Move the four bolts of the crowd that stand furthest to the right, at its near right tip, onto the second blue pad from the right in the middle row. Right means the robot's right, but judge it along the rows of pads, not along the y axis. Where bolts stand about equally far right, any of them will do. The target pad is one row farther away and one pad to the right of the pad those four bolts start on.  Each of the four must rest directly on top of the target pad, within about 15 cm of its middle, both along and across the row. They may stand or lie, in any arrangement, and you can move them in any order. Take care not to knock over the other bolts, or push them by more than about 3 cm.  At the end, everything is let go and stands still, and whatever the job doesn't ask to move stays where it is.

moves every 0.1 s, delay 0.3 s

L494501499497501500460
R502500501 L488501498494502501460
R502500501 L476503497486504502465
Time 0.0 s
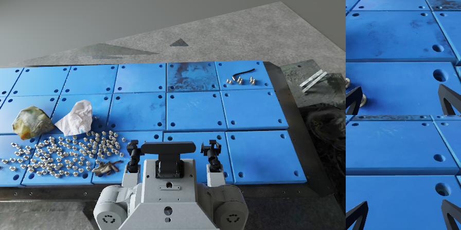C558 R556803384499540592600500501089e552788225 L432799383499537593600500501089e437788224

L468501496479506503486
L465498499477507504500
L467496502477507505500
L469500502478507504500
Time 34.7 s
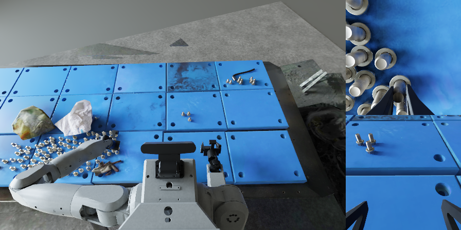C558 R556803384499540592600500501089e552788225 L389813381505597524599499484015e336711286

L502501499
hold
hold
hold
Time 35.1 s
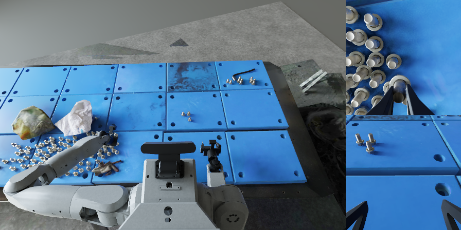C558 R556803384499540592600500501089e552788225 L388807384505596527599499485015e336709284

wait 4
L504494502
L507488504
L527487513
L545489521501502500500
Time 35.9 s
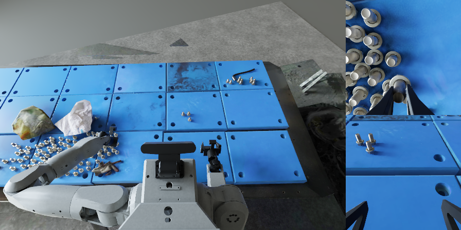C558 R556803384499540592600500501089e552788225 L387808383504597526599500485015e336709285

L567493532501505498500
L578496535501506497500
L579499536501505499500
L579499538501505500500e535529564
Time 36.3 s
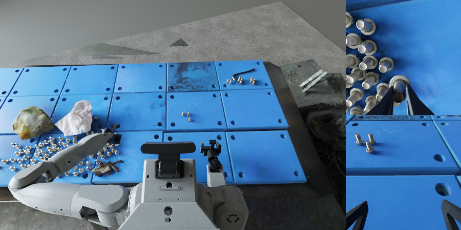C558 R556803384499540592600500501089e552788225 L400804389504597525599501484015e339713294

L583499541500506499500e541526568
L589498544500507499500e548523572
L595497546501507499500e556519576
L601497548501508500500e564515579
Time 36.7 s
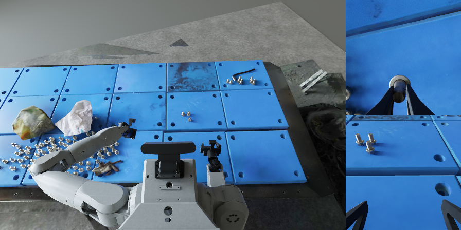C558 R556803384499540592600500501089e552788225 L424805400506597525598500479015e348722312

L607496551501508500500e573511581
L612495554501509500500e582508582
L618495556501509500500e591505582
L624494559501509500500e601502581
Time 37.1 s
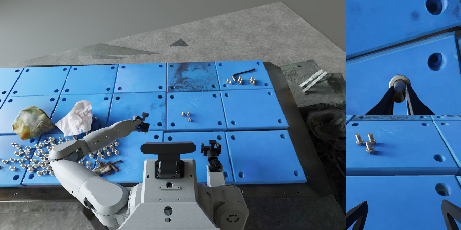C558 R556803384499540592600500501089e552788225 L445805411507597524596499473015e361727330

L630494561501509500500e611500578
L636495563501509500500e622499575
L639500563501509500500e631501569
L642504563501509500500e639503562
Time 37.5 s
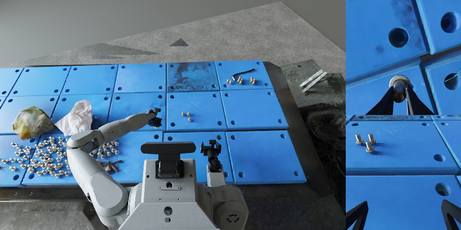C558 R556803384499540592600500501089e552788225 L466805423509597524595499469015e377729346

L633513557501508500500e635506551
L624521551501508500500e632509541
L606527542501506500500e617512531
L590532534501505500500e603513522
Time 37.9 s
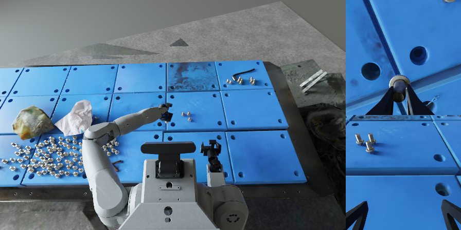C558 R556803384499540592600500501089e552788225 L485807434510597524594499465015e396730357

L571532524501504500500e583513514
L553531515500503501500e564514507
L535525508e544512502
L518519500e523510499
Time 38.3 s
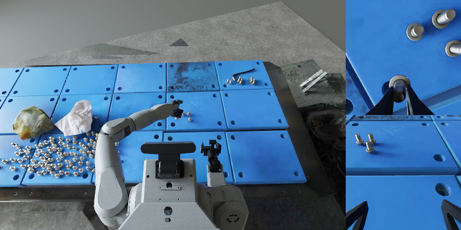C558 R556803384499540592600500501089e552788225 L504812444511596525592499462015e416733364

L506511497
L495508501
L494505502501500500526
L497503501501500500526
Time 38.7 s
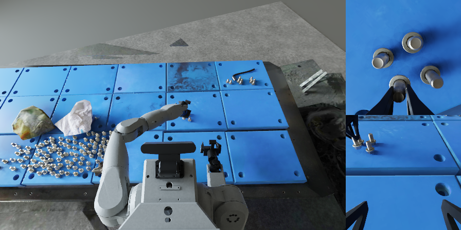C558 R556803384499540592600500501089e552788225 L515819445512596524591499459015e429736365

L497502501500500500517
L498501501
hold
hold
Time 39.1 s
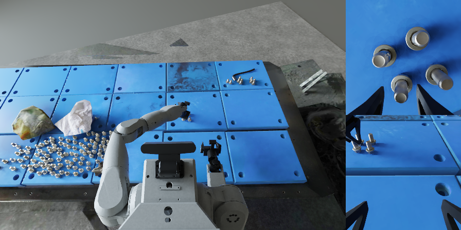C558 R556803384499540592600500501089e552788225 L513820446511596524591500459039e428736365

hold
L500494500
L500487500
L499469499
L498452500
L496443498
L493443496
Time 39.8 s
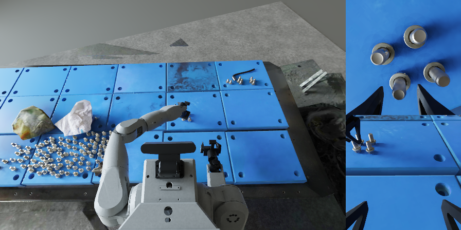C558 R556803384499540592600500501089e552788225 L513817444511597523591500459039e426734365

L493461494
L495476496e488477505
L497491498e494483504
L497496501
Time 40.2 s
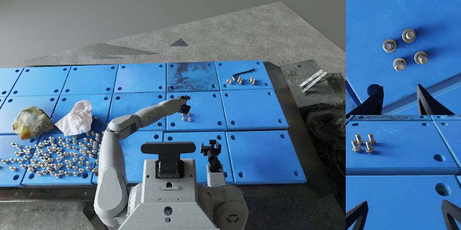C558 R556803384499540592600500501089e552788225 L513795443513596524591498459039e420727367

L500498500
hold
hold
hold
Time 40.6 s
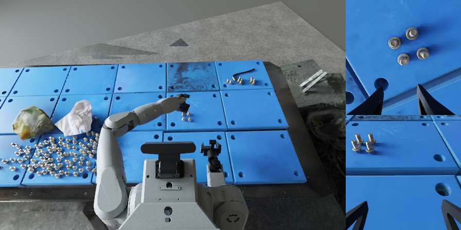C558 R556803384499540592600500501089e552788225 L511793443510596524591501459039e418723368

hold
hold
hold
hold
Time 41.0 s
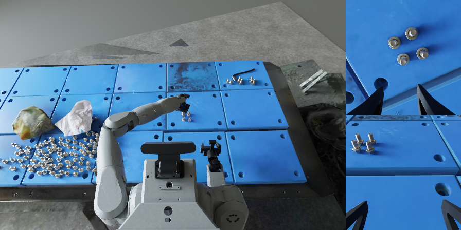C558 R556803384499540592600500501089e552788225 L511793443511596525591500459039e417722368

hold
hold
hold
hold
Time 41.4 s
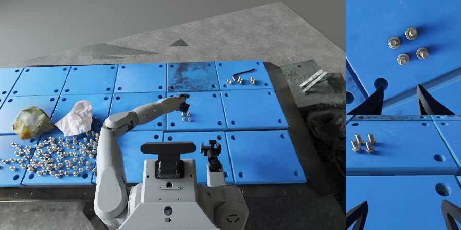C558 R556803384499540592600500501089e552788225 L511793442511596525591500459039e417722368

hold
hold
hold
hold
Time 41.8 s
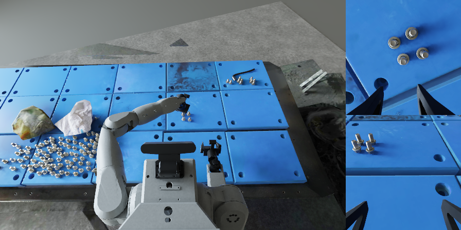C558 R556803384499540592600500501089e552788225 L511793442511596525591500459039e417722368

done
